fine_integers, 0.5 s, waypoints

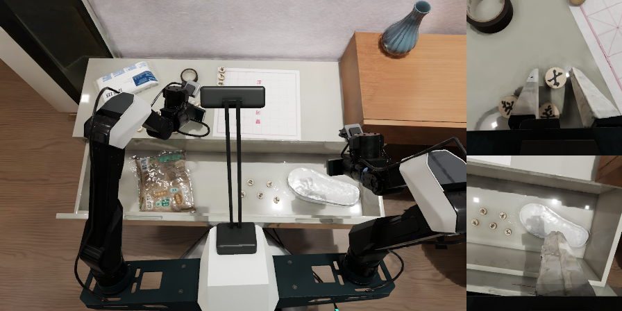R 236 -318 371, 48 4 -88, 9 -100 0, 0. L 478 114 297, 64 -32 -70, -45 -90 0, 40. Camera -27 -2 1230, 32 0 -95, -4 -100 -1
23590,-31840,37091,-30218,-1336,-7685,0,47812,11419,29669,26687,-6302,11309,4037

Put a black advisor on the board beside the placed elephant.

23616,-31822,37104,-30221,-1345,-7697,0,47793,11391,30525,26692,-6288,11332,1586
